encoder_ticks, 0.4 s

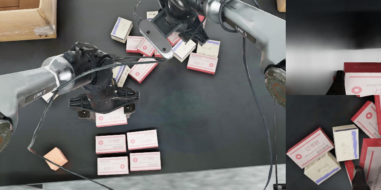R joints 33 122 -93 -7 56 -93, 389 -65 110, 16 0 -99, 77 62 13, 37. L joints -36 109 -55 -9 45 -35, 214 95 57, -14 -4 -99, 6 -100 3, 68. Camera -3 -1 853, 31 3 -95, -3 -100 -4
2426,3441,993,1973,2691,995,37,1634,3290,1422,1940,2556,1653,68

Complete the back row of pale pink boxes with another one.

2426,3439,1006,1969,2674,1010,31,1632,3303,1432,1948,2557,1653,60
